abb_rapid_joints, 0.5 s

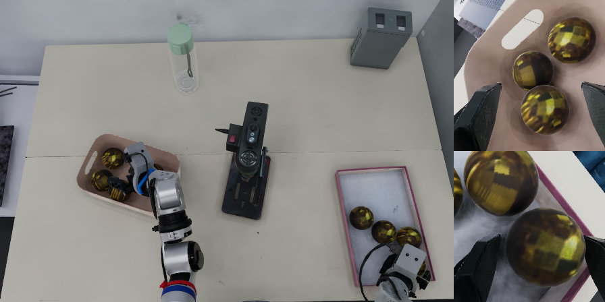R joints 19 -52 -13 -19 70 38 -49, 207 -398 31, 50 -60 -63, -53 -78 33, 68. L joints -68 11 31 36 15 70 43, 396 321 96, 33 75 -58, 60 -64 -48, 67. Camera 55 58 1079, 39 0 -92, 3 -100 1
T_ROB_R: MoveAbsJ [19.0,-52.0,-13.3,-19.0,69.6,38.1,-48.8], vmax, fine, tool0;
T_ROB_R: g_MoveTo 68.2;
T_ROB_L: MoveAbsJ [-67.6,11.4,30.5,35.8,15.4,70.3,42.9], vmax, fine, tool0;
T_ROB_L: g_MoveTo 67.4;

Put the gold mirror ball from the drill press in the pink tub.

T_ROB_R: MoveAbsJ [18.1,-52.4,-13.0,-17.2,69.0,37.9,-47.7], vmax, fine, tool0;
T_ROB_R: g_MoveTo 68.9;
T_ROB_L: MoveAbsJ [-61.6,9.3,21.4,14.0,17.4,75.2,38.2], vmax, fine, tool0;
T_ROB_L: g_MoveTo 67.8;
